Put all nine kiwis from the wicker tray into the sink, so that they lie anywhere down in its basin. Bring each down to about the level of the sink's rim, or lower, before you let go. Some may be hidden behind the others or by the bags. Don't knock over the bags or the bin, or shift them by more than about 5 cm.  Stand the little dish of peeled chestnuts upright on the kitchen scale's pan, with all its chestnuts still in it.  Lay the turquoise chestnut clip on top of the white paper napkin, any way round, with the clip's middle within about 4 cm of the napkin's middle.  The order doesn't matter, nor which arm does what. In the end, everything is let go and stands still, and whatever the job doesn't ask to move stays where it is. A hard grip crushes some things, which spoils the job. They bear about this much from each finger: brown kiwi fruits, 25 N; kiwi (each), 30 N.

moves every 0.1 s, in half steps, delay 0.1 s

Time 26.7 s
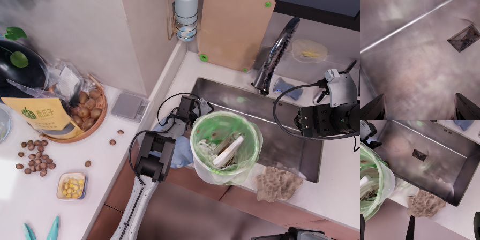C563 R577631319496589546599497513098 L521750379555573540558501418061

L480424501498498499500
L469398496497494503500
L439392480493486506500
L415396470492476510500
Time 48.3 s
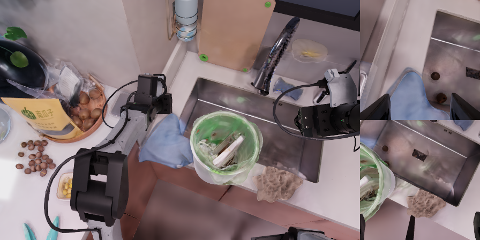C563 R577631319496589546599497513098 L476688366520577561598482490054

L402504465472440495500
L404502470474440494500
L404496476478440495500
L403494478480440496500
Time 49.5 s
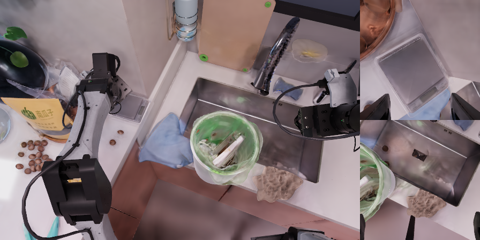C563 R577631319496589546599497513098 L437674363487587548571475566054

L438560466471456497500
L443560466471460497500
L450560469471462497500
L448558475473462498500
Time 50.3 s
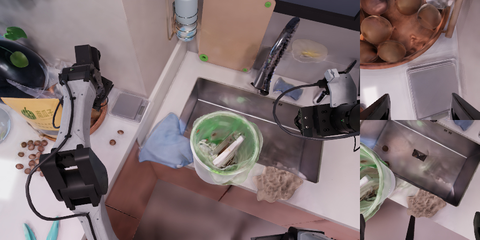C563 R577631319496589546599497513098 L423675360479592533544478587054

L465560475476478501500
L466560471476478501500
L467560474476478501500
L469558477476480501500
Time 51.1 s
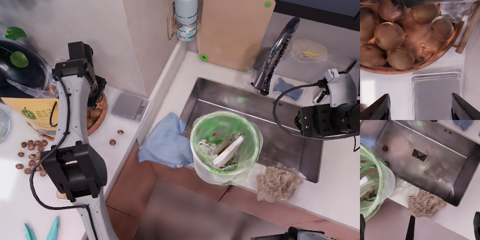C563 R577631319496589546599497513098 L418675360477593528532480593054

L487556480480492503500
L487556480481494503500
L488550482483494504500
L491532485488496502500
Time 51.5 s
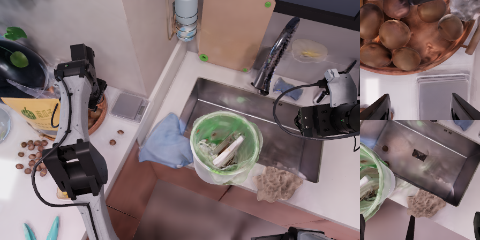C563 R577631319496589546599497513098 L417679359477594523531485594054

L494516489493498501500
L497510492
L500504496
L503504497
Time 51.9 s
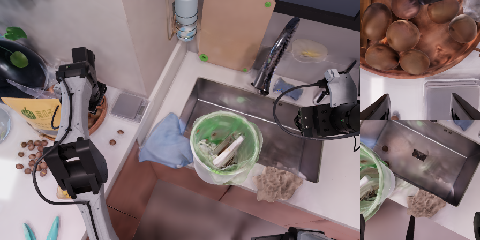C563 R577631319496589546599497513098 L416682357475595519529489595054

hold
hold
L503494503
L502494505
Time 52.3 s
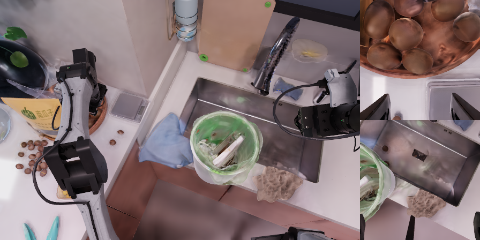C563 R577631319496589546599497513098 L416683357475595518529490595054

L502494505
L502494505
L502494505
L500494504
L497510507
L494526509
L488554513
L483576510
L480572511
L479568515500500500496
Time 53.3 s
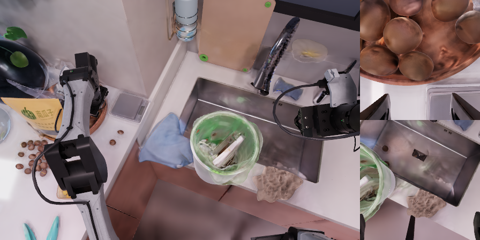C563 R577631319496589546599497513098 L415689358475595518529489595054

L483560515
L487554512
L491550507
L490544504
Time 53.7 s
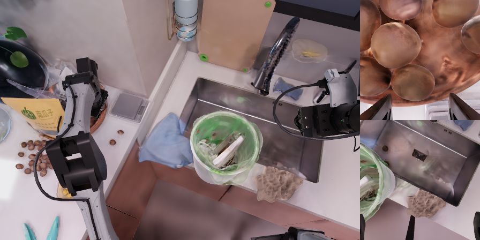C563 R577631319496589546599497513098 L412696360475595519529489595051

L490540503
L491540501
L492540499
L492540499
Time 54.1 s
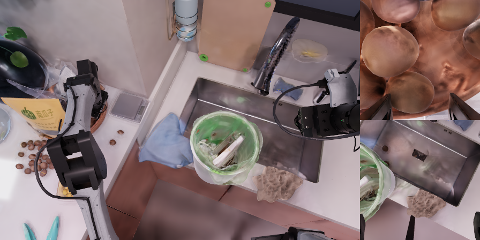C563 R577631319496589546599497513098 L411698361474595520529488595051

L494544500
L494544500
L494544498
L494542498497500497495
L494542498497500497495
L496542499497502497495
L498542499497502497495
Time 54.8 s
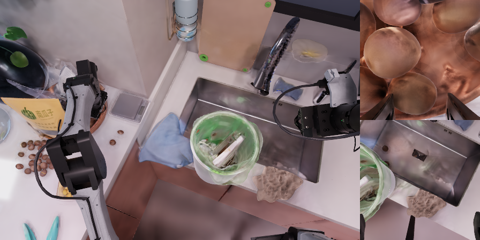C563 R577631319496589546599497513098 L411699361474594519529489595047

L499540502498502495495
L503536503498502495495
L507530503498502495500
L507530503498502495500
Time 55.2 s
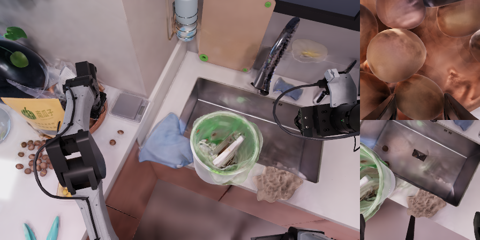C563 R577631319496589546599497513098 L410700360473594519529489595042

L507530503
L506528502
L506528502
L506528502
L506528502
L506528502
L506528502
L506528502
L506528502
L506528502
L506528502
L506528502
L506528502
L506528502
L506528502498502495512
L506528502498502495512
L506526500497502497508
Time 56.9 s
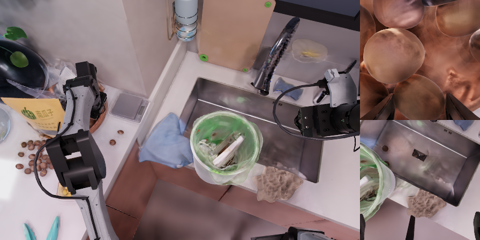C563 R577631319496589546599497513098 L410702361475595519529489595049

L502496494
L506484490
L505484487
L504488489
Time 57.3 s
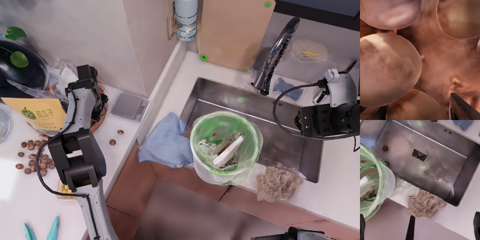C563 R577631319496589546599497513098 L409706362475595520529488595053

L504492491
L504490491
L504492491
L504492491498498499495
L504492491498498499495
L504490491498498499495
L505490493498500499495
L505490493498500499495
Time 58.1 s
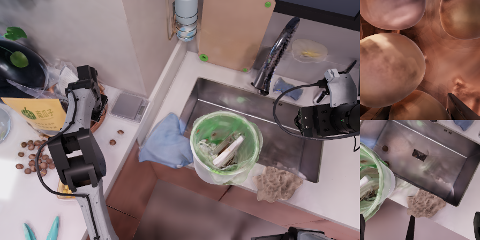C563 R577631319496589546599497513098 L409706361475595519529489595047

L506488496501500498495
L506488496501500498495
L505490498500500500495
L502490501500500500508
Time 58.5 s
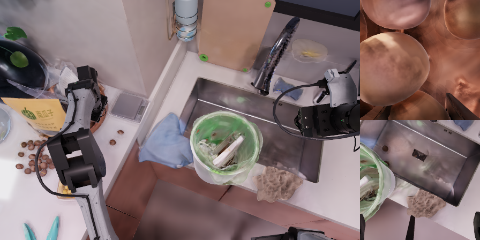C563 R577631319496589546599497513098 L409706360475595518529490595045

L501490503
L503490503
L502490505
L501490507
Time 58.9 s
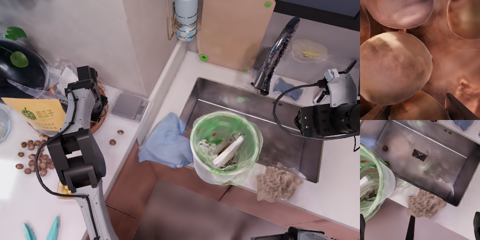C563 R577631319496589546599497513098 L409706360475595517528491595045

L501492509
L499492513
L499492513506502502500
L499494513506502502500
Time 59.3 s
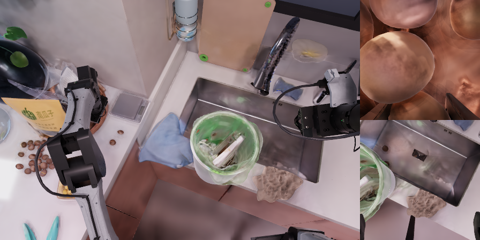C563 R577631319496589546599497513098 L410706359476596516528491596045

L499496513506500500500
L500496511
L500496511
L498496510
L498480510
L497464507
L496446505
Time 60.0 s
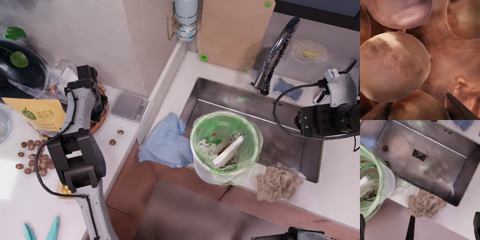C563 R577631319496589546599497513098 L410705360476596517529490595045

L491438496
L486424486
L479414477495496502500
L493406469496504505500
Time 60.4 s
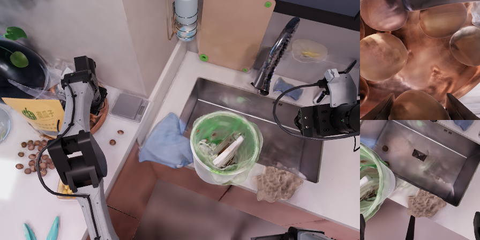C563 R577631319496589546599497513098 L412695363477595521530486594045

L506404464495510507500
L532428463494524509500
L554444472498534510500
L542472480499530508500
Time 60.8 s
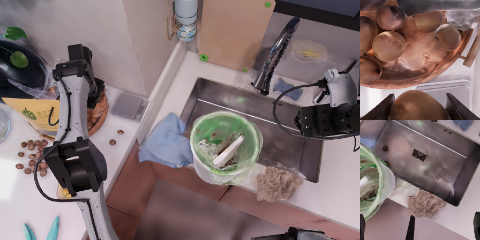C563 R577631319496589546599497513098 L416679361477594525537485592045

L543492489503534510500
L539504500508536512500
L543514500509542515500
L546508510514546514500
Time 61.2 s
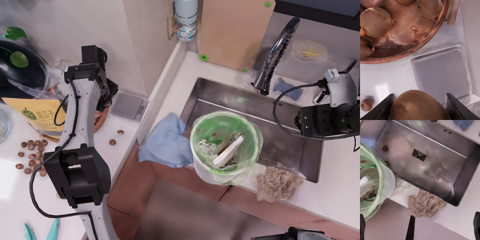C563 R577631319496589546599497513098 L428677358481594529555486582045

L550506520518550514500
L549508522520550515500
L546516521520550515500
L544518520520550515500
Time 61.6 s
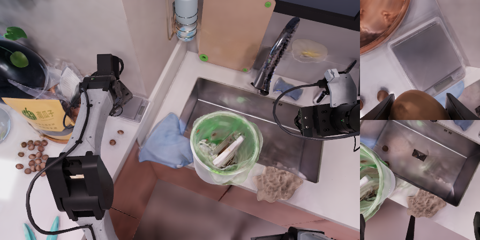C563 R577631319496589546599497513098 L440678357486591539575484564045

L545520522520550515500
L546520525521550513500
L546520525521550513500
L547522523523550513500
